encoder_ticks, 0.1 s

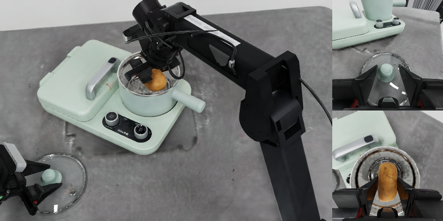R joints 29 123 117 -58 -2 0, 457 -39 129, 33 20 -92, 51 -86 0, 40. L joints 12 72 21 -13 53 58, 241 213 42, 42 -71 -57, -85 -52 3, 55. Camera -152 -9 763, 61 -7 -79, -11 -99 0
2382,3452,3385,1392,2020,2043,40,2186,2872,2289,1905,2646,2708,55

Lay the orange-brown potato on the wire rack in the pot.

2383,3448,3353,1429,2020,2044,0,2184,2869,2282,1930,2632,2695,54
